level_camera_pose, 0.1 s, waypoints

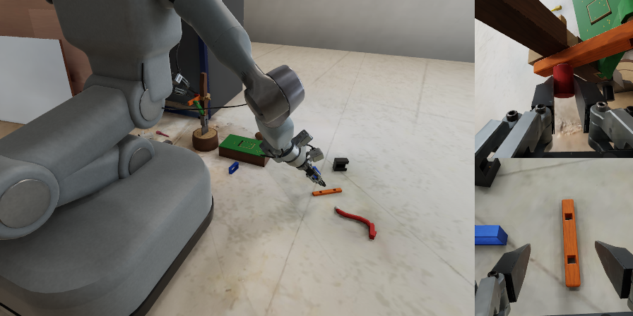R 332 690 875, 67 73 17, 23 1 -97, 62. L -191 492 1266, 83 56 5, -38 63 -68, 17. Camera 755, 0 56 83, 100 0 0
R583672469567573517523501403062 L452623566583556505462563432017

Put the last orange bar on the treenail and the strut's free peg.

R585672468568572517523501403063 L452623566583556505462562432000
